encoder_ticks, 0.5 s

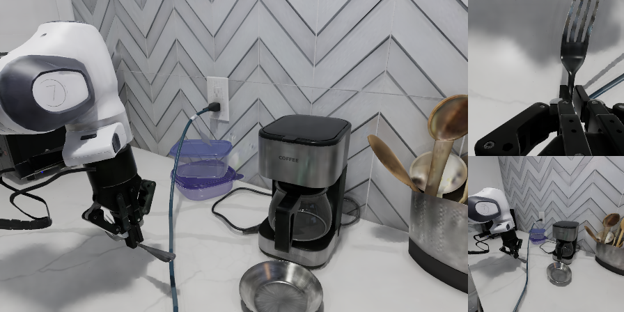R joints 4 -2 -4 -127 -8 128 99, 542 -18 89, 7 -11 -99, 99 -8 8, 7. Camera 236 -417 416, 79 49 -36, 52 -85 -2
2093,2020,2008,606,1959,3506,3179,7

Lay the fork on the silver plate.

2053,2015,1982,584,1857,3594,3267,0
